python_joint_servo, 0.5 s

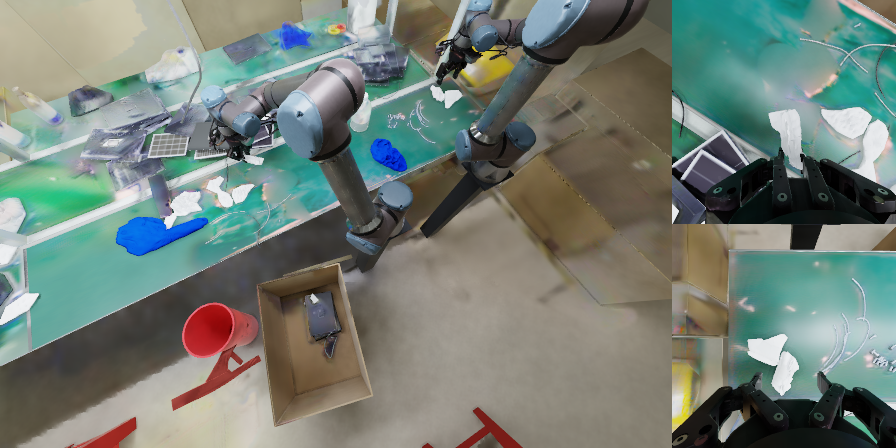R joints 65 -88 123 -125 -90 -24, 451 -331 885, 0 0 -100, 0 100 0, 87. L joints 115 -62 95 -123 -90 -6, 508 661 843, -1 0 -100, -53 85 0, 23. Camera -263 629 1728, 34 -17 -93, -46 -89 0
right.servo_j([1.134, -1.532, 2.149, -2.174, -1.569, -0.424])
right.gripper.move(0.087)
left.servo_j([2.015, -1.076, 1.656, -2.138, -1.571, -0.099])
left.gripper.move(0.023)

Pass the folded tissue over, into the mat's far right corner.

right.servo_j([1.134, -1.533, 2.148, -2.172, -1.569, -0.424])
left.servo_j([1.868, -1.244, 1.790, -2.236, -1.694, -0.148])
left.gripper.move(0.000)
